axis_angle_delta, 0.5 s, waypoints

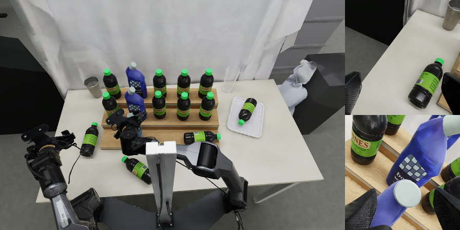R 318 129 257, 82 12 -55, 40 -81 42, 63. L 212 417 293, 68 41 -61, 49 -87 -3, 90. Camera -159 -22 976, 56 -4 -83, -6 -100 0

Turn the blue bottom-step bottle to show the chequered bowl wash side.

right position: 1.2 0.1 -0.5; rotation: 0.80 -0.11 0.60 1.0; gripper: 5.8
left position: 0.0 0.0 0.0; gripper: 8.9
